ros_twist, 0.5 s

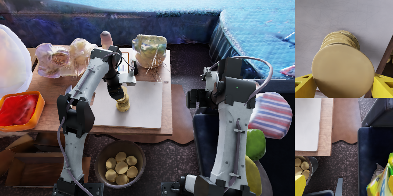R 272 -276 326, 45 -2 -89, -1 -100 2, 94. L 431 74 165, 3 -17 -99, -97 -24 1, 59. Camera -85 -40 880, 56 -3 -83, -1 -100 3

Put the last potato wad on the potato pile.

right_twist: {linear: {x: 0.000, y: 0.000, z: 0.000}, angular: {x: 0.00, y: 0.00, z: 0.00}}
right_gripper: {position: 0.094}
left_twist: {linear: {x: 0.000, y: 0.000, z: -0.001}, angular: {x: 0.01, y: 0.01, z: -0.01}}
left_gripper: {position: 0.052}
